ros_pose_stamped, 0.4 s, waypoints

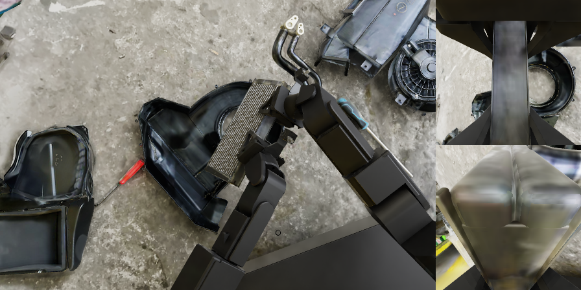R 543 3 245, 19 56 -80, -62 -56 -54, 31. L 494 54 249, 71 -13 -69, -63 -56 -54, 31. Camera 373 196 1465, 11 -4 -99, -34 -94 0
right_pose: {position: {x: 0.5427, y: 0.0030, z: 0.2451}, orientation: {x: -0.884, y: 0.346, z: 0.016, w: 0.313}}
right_gripper: {position: 0.0310}
left_pose: {position: {x: 0.4941, y: 0.0536, z: 0.2487}, orientation: {x: -0.802, y: 0.450, z: -0.372, w: 0.126}}
left_gripper: {position: 0.0309}

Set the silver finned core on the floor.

right_pose: {position: {x: 0.5485, y: 0.0066, z: 0.2538}, orientation: {x: -0.882, y: 0.344, z: 0.016, w: 0.321}}
right_gripper: {position: 0.0000}
left_pose: {position: {x: 0.4911, y: 0.0560, z: 0.2441}, orientation: {x: -0.801, y: 0.450, z: -0.372, w: 0.130}}
left_gripper: {position: 0.0706}
